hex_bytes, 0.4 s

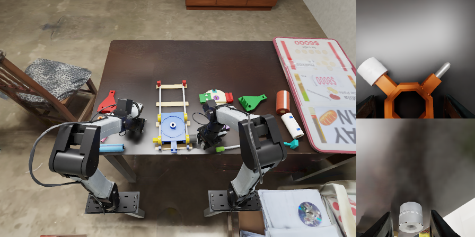R 132 824 345, -23 96 -16, 58 1 -81, 35. L -195 821 459, 13 87 48, 96 0 -26, 62. Camera 843, 1 86 51, 100 -2 0

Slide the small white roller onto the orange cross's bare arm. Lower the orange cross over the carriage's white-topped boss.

8097F67FE80880E7FAB097FF80980980080080067C
